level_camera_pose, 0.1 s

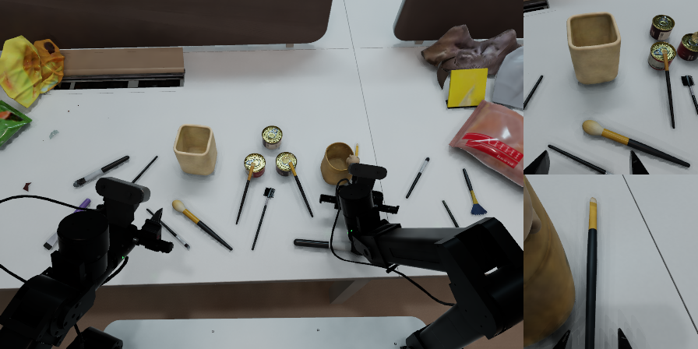R 226 832 385, 15 58 80, 98 0 -19, 26. L -212 653 259, 26 56 79, 95 -1 -31, 46. Camera 849, 0 89 45, 100 0 0
R557708346515558580598500481026 L447663315526556579595499469046

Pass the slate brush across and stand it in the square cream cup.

R556710347514558580598501482025 L447663315526556579595499469045
